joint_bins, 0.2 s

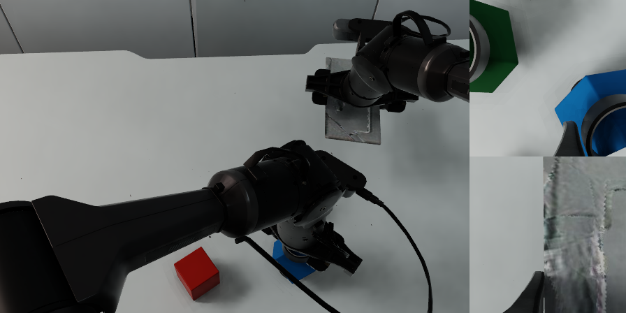R joints 14 116 -83 -29 36 48, 491 -226 119, 49 -11 -87, -22 -98 1, 89. L joints -60 127 -97 4 54 -19, 251 -102 91, 12 -12 -99, -69 -72 0, 55. Camera 8 7 667, 57 -4 -82, -7 -100 0

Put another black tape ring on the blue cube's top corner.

128 128 128 128 128 128 198 128 125 126 127 133 128 187
